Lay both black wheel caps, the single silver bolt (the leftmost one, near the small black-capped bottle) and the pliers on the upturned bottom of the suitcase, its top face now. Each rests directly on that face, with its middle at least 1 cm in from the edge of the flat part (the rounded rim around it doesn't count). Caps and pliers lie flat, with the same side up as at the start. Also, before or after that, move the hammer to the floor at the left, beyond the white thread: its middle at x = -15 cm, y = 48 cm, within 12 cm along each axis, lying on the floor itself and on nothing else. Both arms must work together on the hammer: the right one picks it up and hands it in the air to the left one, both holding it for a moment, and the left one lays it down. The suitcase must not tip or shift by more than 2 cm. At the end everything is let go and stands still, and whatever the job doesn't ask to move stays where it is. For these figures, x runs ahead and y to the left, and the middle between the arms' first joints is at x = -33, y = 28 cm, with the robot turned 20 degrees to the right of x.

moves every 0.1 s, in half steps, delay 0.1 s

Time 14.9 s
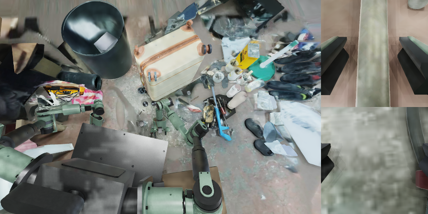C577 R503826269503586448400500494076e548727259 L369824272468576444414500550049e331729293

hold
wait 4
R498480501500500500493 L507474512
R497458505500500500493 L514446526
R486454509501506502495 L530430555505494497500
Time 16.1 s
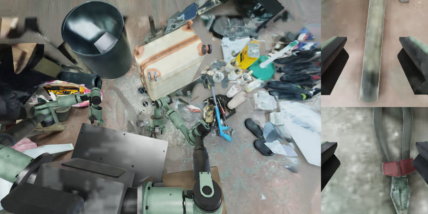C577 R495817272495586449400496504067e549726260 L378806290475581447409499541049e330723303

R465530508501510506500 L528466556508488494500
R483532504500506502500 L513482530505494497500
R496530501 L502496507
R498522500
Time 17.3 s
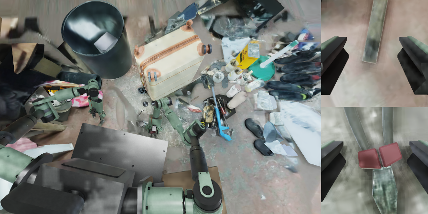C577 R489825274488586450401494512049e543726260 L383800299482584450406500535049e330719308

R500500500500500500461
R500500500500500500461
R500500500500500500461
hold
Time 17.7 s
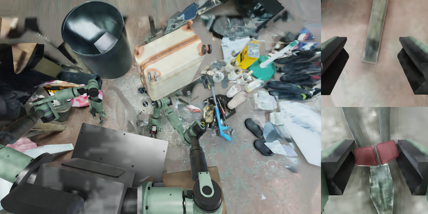C577 R489826274488586450401494512040e544726260 L383800299482584450406500535049e330719308

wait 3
R507492522506500499490
R512482544513500499490
R525460566519506496490
R540442582524510495490
R553420568517522490490
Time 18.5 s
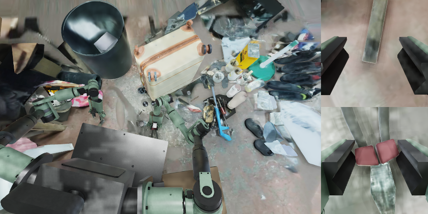C577 R492819284489591460401494513040e550725261 L383800299482584450406500535049e330719308

R562402552512536486490
R566396543506540491490
R568396535501542496490
R568394525496542501490
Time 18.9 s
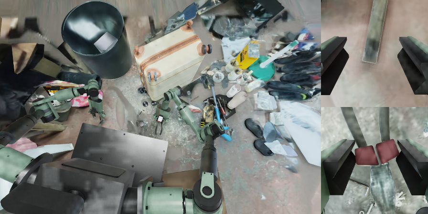C577 R504798295487594470408499539039e566720263 L383800299482584450406500535049e330719308

R568392518492542506490
R566392518492546508490
R565390522490550508490
R559392527492554508490
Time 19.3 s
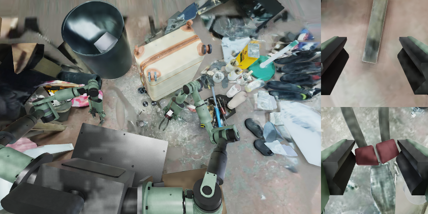C577 R518775300472592471427499569039e580715260 L383800299482584450406500535049e330719308

R554394534496560507490
R550396541499566506490
R548396547501568504490e531488481
R546394550501566504490e520486493
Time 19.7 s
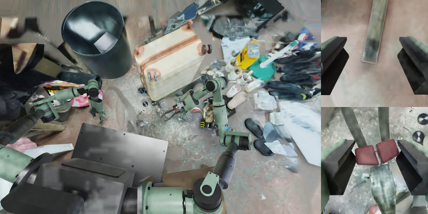C577 R529751308457589486468499595039e591710257 L383800299481584450406500535049e330719308

R542392555501566506490
R538392555501568504490
R534390554501568504468
R527388550503560505488
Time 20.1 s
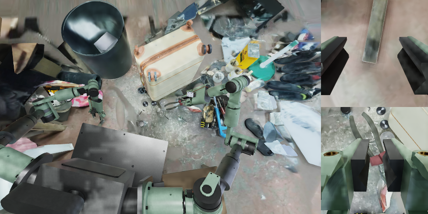C577 R538728319453587510521500598006e595706258 L383800299481584450406500535049e330719308

R522386544503554505500
R500500500500500500500
R500500500500500500500
R506474508495520503500
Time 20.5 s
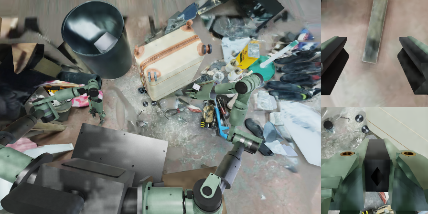C577 R542715325455587522544500590000e596701262 L383800299482584450406500535049e330719308

R502484507
hold
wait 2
R500528498497518497540
R499556498493538494540
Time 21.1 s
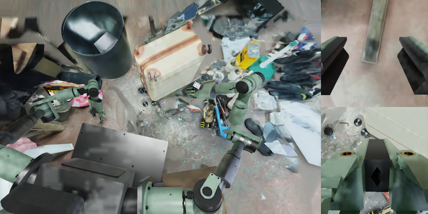C577 R542713326457587525551501586003e595702262 L383800299482584450406500535049e330719308

R499586496488556491540
R499608494484570488538
R498616491484574488524
R498618491484576488514
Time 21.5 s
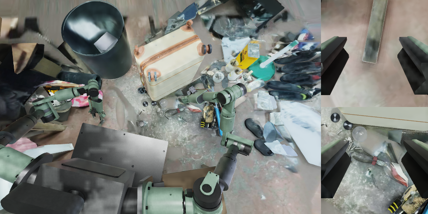C577 R543733325477592532585503553055e589712256 L383800299482584450406500535049e330719308

R496618491482576488500
R496616491482576488500
R495566495492542492500
R496514499499506498500
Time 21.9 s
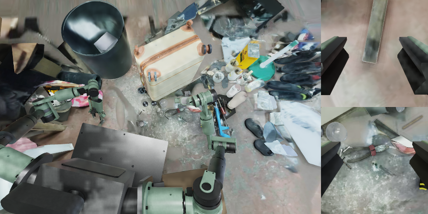C577 R542756323501596527600499501063e576722252 L383800299482584450406500535049e330719308

hold
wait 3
R500504500500502500500e498500500
R496512501498508501500e494502501
R494524501496516501500e489504502
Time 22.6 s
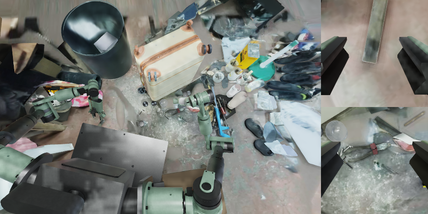C577 R541758323502597526600498498063e574723252 L383800299481584450406500535049e330719308

R494536501496524499500e486506499
R491544502496530499500e482508500
R489552502496534499500e478510499
R490560500497536497500e474512498
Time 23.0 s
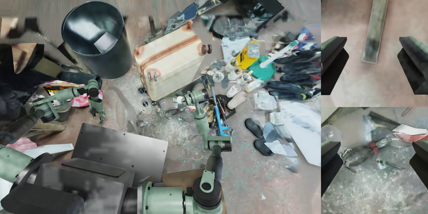C577 R541766324508597522597498477063e571725252 L383800299481584450406500535049e330719308

R491566496498540493500e471512499
R491568494498542491500e469512501
R493570494500544490500e467512500
R496570493503544488500e467512498
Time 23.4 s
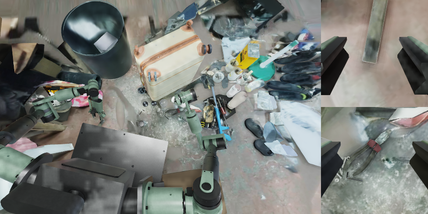C577 R540781323519597516584493447063e565727251 L383800299481584450406500535049e330719308

R498566491505540487500e468510496
R500562492510540486500e468510496
R502558492512538484500e468510496
R504552493514532485500e468508496
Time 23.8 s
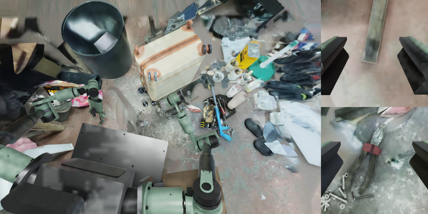C577 R540795321533593513561489422063e559730251 L383800299481584450406500535049e330719308

R503546495514528485500e470508495
R505538497516526485500e471506499
R503532497515522487500e476506496
R504526499515518489500e480504497
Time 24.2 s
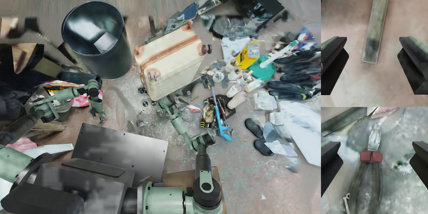C577 R541804320547587515541494409063e553731250 L383800299481584450406500535049e330719308

R502520500512514493500e484504498
R502512499508508494500e488502497
R502506500505504497500e494502499
Re498500500
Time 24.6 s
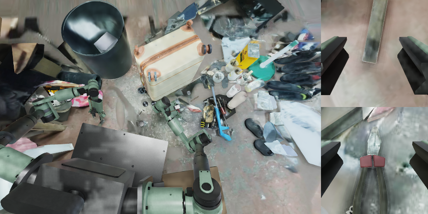C577 R542808320553583517532499405063e550732249 L383800299481584450406500535049e330719308

hold
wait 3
R503524503
R507548506
R505556505
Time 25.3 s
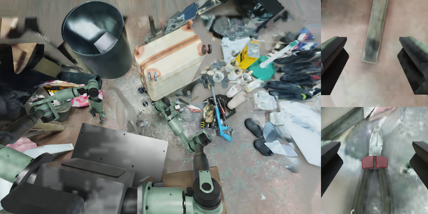C577 R542811321553583518532500405063e549732249 L383800299481584450406500535049e330719308

R503558505500502500500
R501548502
R500534502
R500524502
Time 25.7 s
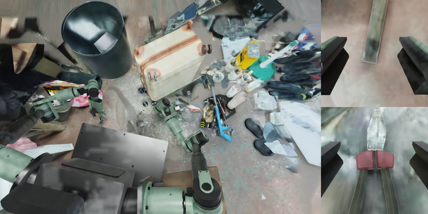C577 R543823321553583517531500405063e545732249 L383800299481584450406500535049e330719308

R500518500
R498510500
hold
hold
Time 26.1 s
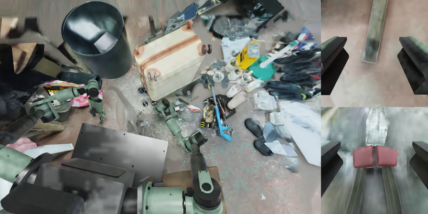C577 R543826321553583517531500405063e544732249 L383800299481584450406500535049e330719308

hold
hold
R500500500500500500460
R500500500500500500460
R500500500500500500460
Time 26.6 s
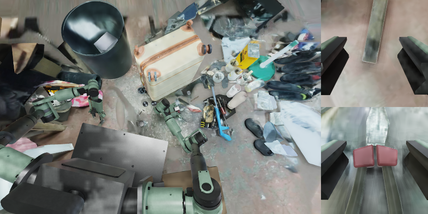C577 R543826321553583517531500405047e544732249 L383800299481584450406500535049e330719308

R500500500500500500460
R500500500500500500460
R500500500500500500460
hold
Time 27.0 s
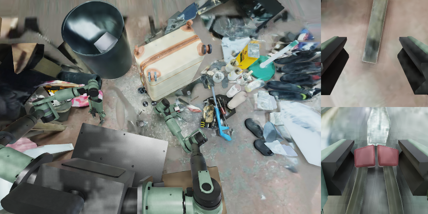C577 R543826321553583517531500405041e544732249 L383800299482584450406500535049e330719308

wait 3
R500474500
R500450500
R502418500
R502390500
R493376502500494500490
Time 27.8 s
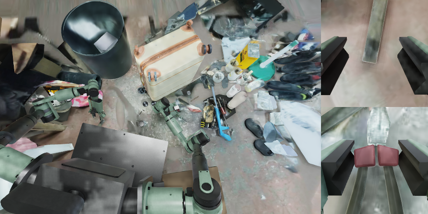C577 R541812321553583517532500405041e548732250 L383800299481584450406500535049e330719308

R491372502500490500490
R485372503500472500490
R481372504500456502490
R477372503500454502490
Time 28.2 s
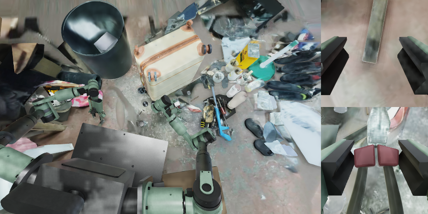C577 R538784322548584525547499412041e555729254 L383800299481584450406500535049e330719308

R475374502498452501490
R473374502497452503490
R472372504500454502490
R472372504500458502490
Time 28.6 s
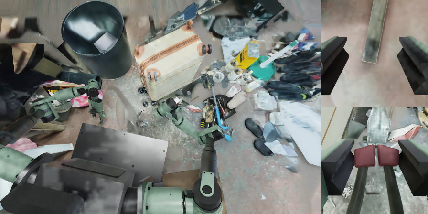C577 R532757322535585539576499435041e564721262 L383800299481584450406500535049e330719308

R472372506500460502490
R473370508500458502490
R473370510497456503490
R478370513500456502490
